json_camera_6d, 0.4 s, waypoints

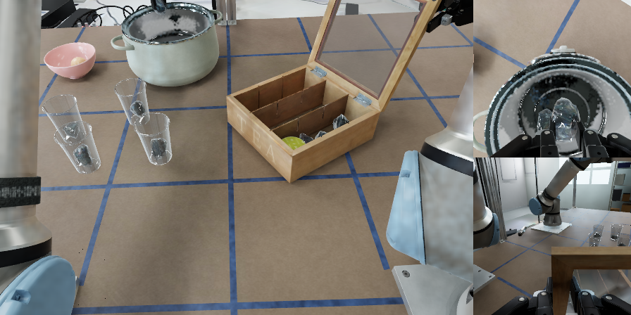R 341 -245 637, -79 59 -14, -55 -58 60, 24. L -200 -398 910, 2 70 72, 84 -40 36, 25. Camera 534, -3 -70 -71
{"right": {"position": [0.341, -0.245, 0.637], "rotation": [-0.274, -0.553, -0.787, -0.547, -0.584, 0.600], "gripper": 0.024}, "left": {"position": [-0.200, -0.398, 0.910], "rotation": [-0.538, -0.594, 0.598, 0.842, -0.399, 0.362], "gripper": 0.025}}

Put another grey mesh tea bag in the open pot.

{"right": {"position": [0.342, -0.245, 0.637], "rotation": [-0.273, -0.553, -0.787, -0.544, -0.586, 0.600], "gripper": 0.000}, "left": {"position": [-0.198, -0.348, 0.959], "rotation": [-0.538, -0.593, 0.599, 0.842, -0.399, 0.362], "gripper": 0.000}}
